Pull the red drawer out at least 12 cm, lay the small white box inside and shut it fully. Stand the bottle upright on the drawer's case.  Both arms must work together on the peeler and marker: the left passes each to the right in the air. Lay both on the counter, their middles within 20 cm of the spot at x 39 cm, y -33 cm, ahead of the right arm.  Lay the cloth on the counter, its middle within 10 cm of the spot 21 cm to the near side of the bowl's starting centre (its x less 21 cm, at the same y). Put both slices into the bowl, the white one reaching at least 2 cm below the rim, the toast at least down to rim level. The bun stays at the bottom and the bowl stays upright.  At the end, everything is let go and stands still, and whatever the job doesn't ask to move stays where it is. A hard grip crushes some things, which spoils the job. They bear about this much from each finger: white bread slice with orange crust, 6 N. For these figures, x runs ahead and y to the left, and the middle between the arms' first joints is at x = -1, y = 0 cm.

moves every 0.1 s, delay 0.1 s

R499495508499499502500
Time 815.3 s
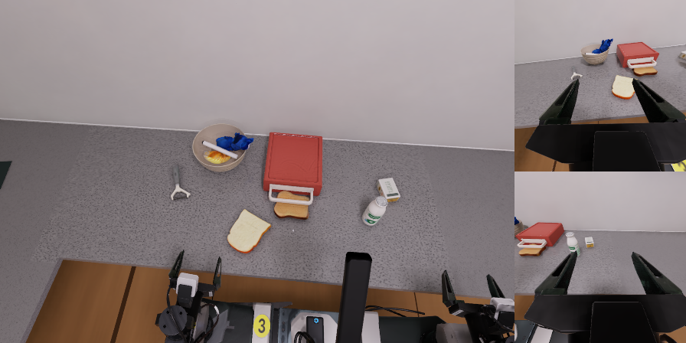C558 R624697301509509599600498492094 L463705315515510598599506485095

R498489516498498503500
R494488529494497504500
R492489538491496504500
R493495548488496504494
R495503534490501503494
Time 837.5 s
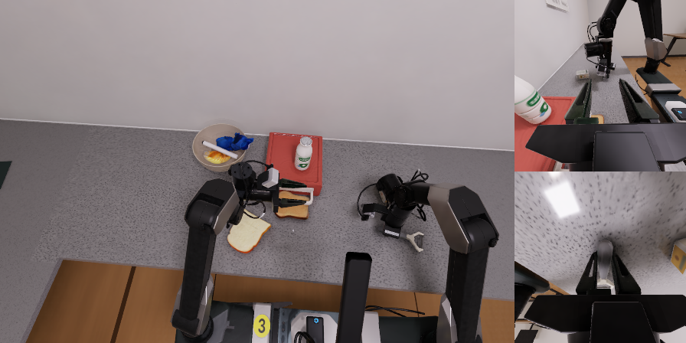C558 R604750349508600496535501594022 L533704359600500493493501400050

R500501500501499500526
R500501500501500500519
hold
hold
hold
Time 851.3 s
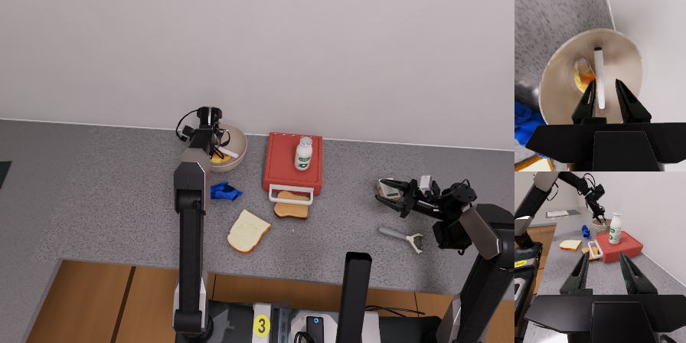C558 R586702362409504540541501591051 L460729425495581558543449575037

L504526507
L503529506
L501527506499499500500
L499519506
L500515504
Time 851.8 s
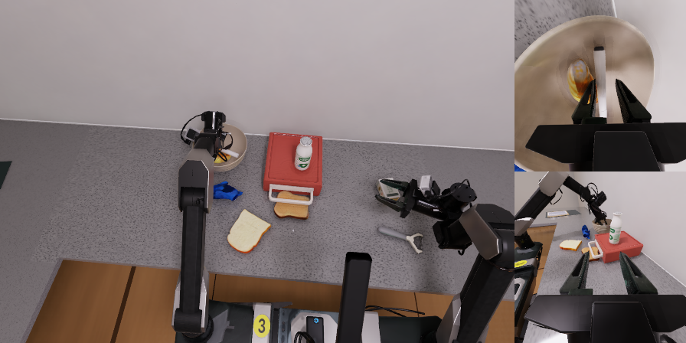C558 R586702362409504540541501591051 L461737429494581558541449575037

L500513501
L499511499
L499510498498500500470
L499509498497500500470
L499508498498500500484
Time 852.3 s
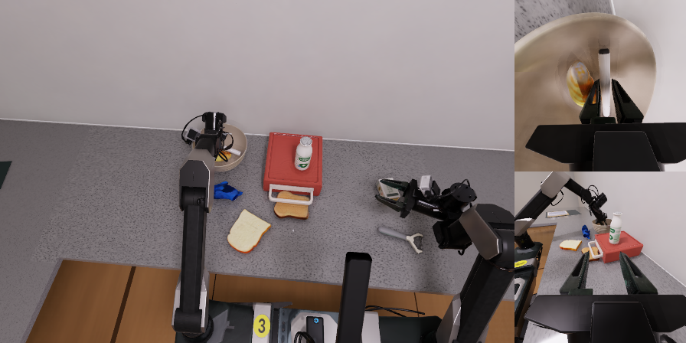C558 R586702362409504540541501591051 L461739430494581559541448575020

L499508498498500500490
L500506498498500500490
L500506498498500500490
L499506498
L499505498
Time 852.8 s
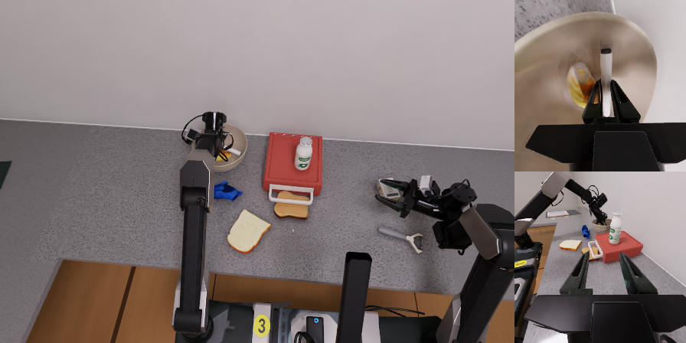C558 R586702362409504540541501591051 L461739430494581559541448575018

L500505498
L500505498
L500505498
L500505498
L500504498
L500504498
L499498498
L500491498500500500490
L500479499502500500490
L500467500504500500490
L501451503507501500490
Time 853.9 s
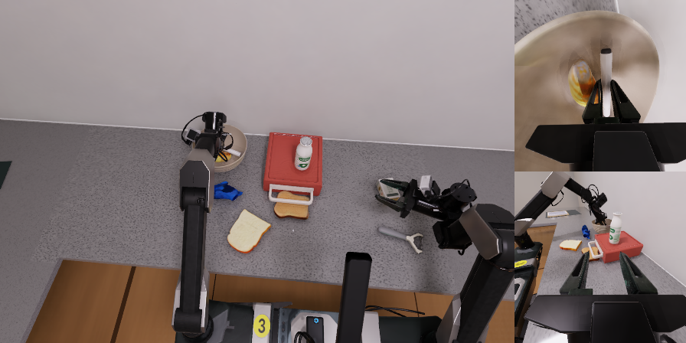C558 R586702362409504540541501591051 L461739428494583556541451577018

L502440505509501499490
L509433506512504499490
L517435504513508499490
L531442497513515498490
L541446493514520498490
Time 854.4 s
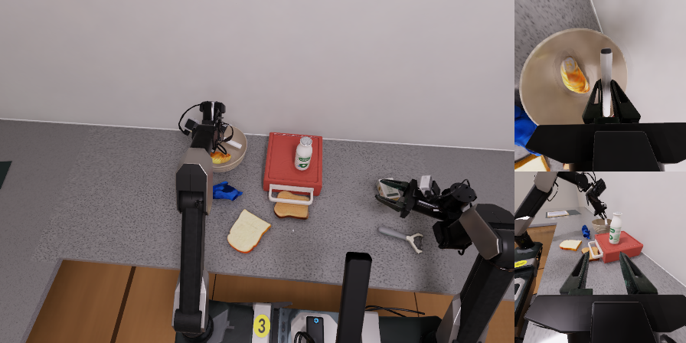C558 R586702362409504540541501591051 L465722427499578562546445570018

L550450486515524498490
L556453483516527498490
L559456478518529499490
L559457476519530499490
L557459472520530499490
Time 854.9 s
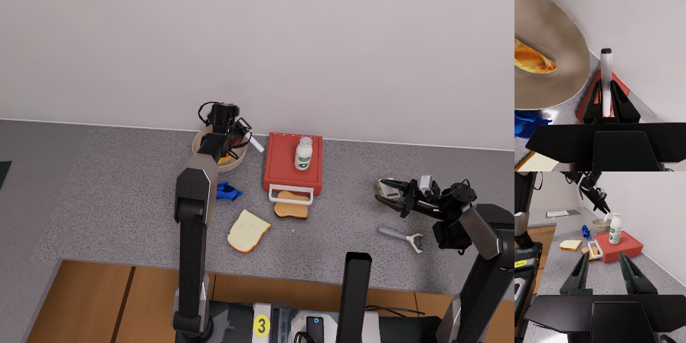C558 R586702362409504540541501591051 L490707419532565569569434530018

L556459470521529498490
L555463466522529498490
L554465464524530498490
L551469461525529497490
L548471460525528497490
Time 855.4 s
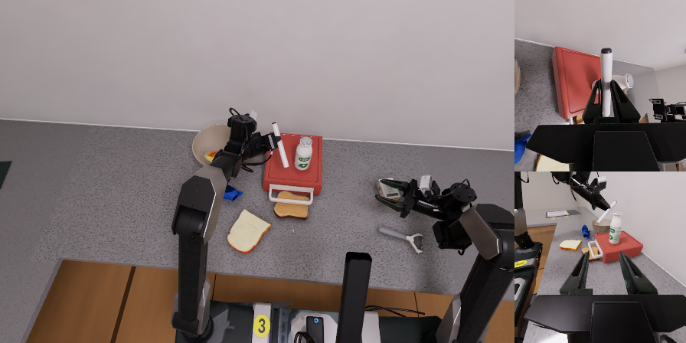C558 R586702362409504540541501591051 L520697401571541558567435464018

L545475457526528497490
L544477456527527496490
L540481454527526494490
L538484453528526494490
R490500498500496501500 L534488453529525493490
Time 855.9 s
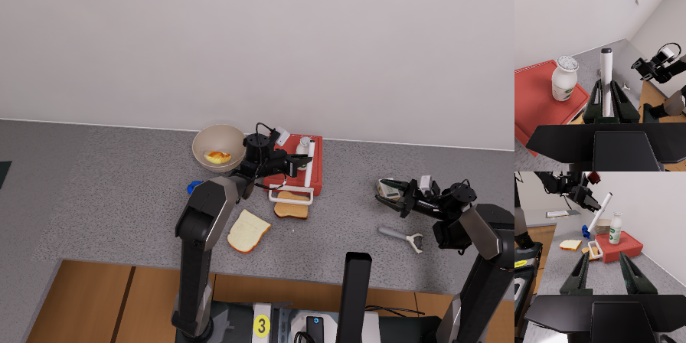C558 R586702362409504540541501591051 L540693380594518530534459415018

R479500497500492501500 L532491452528525492490
R463501493501486501500 L527493456525522492490
R451501490500483502500 L523492461523519492490
R444502489500482502500 L516490470519514493490
R442503489500481501500 L512489477515510494490
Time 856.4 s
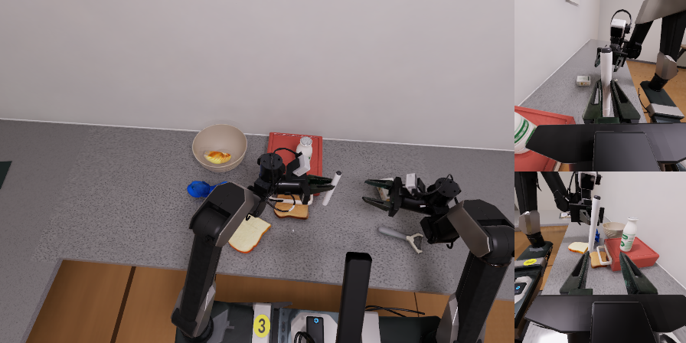C558 R573701360403502525525500597051 L552695361600504500500490401018

R448502491499485501500 L506487488510505496490
R454501493499490501500 L502486495505502497490
R464502495500495501500 L500485498504501497490
R471502497 L500484499504501497490
R479502499 L500485499504500497490
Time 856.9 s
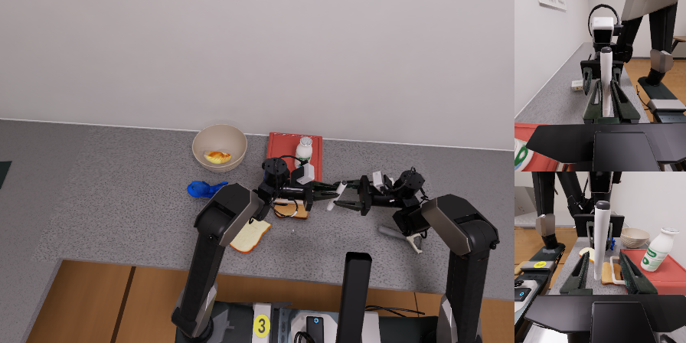C558 R551702358400500508508500600051 L555696357600502493493497400018

R483501499 L499485499504500497490
R490501499 L499488499503500498490
R495501499 L500491499
R498501500500500500460 L500496500
R499501500500500499460
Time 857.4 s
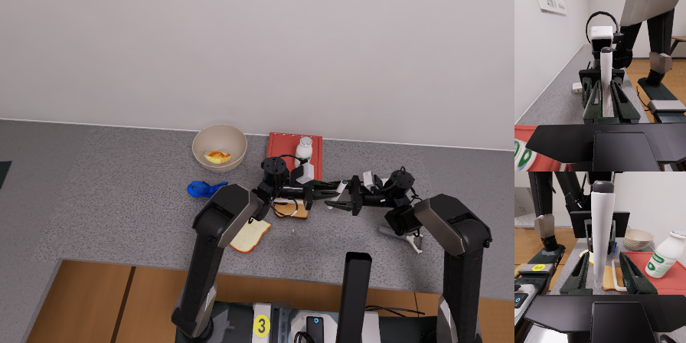C558 R548702358400500507507501600038 L554694356600501493493500400018

R499501500500500500471
R499499502499501500489 L501499496
R499500502500501500490 L502499496
R500500502500501500490 L502499496
L502499496
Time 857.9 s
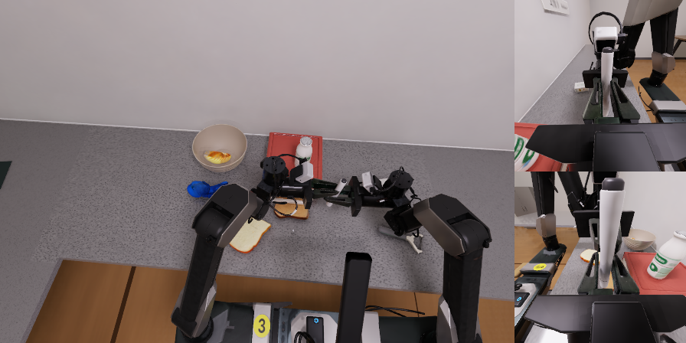C558 R547702357400500506506501600019 L554694358600501495495500400017

L502499496
L502499496
L501499496
L502499496
L501499496
L501499496
L501499496
L502499496
L502499496500502499534
L501499496500502499534
L501500499501500500523
R500501497 L498502505500497501505
R500500497 L498501506
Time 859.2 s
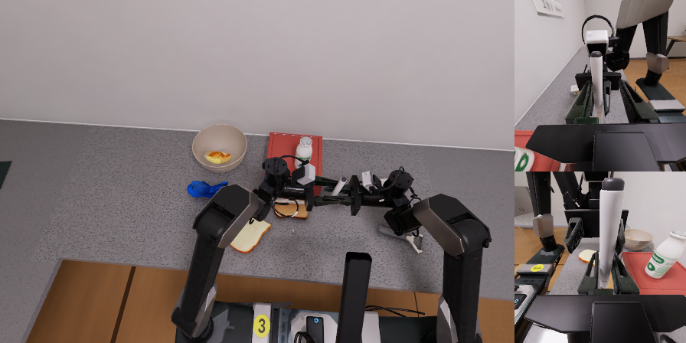C558 R547702358400500508508500600019 L555693355600500491491500400049

L498500505
L498500503
R507499499 L492501503
R513500499 L487500503
R524502503496505498490 L479500503
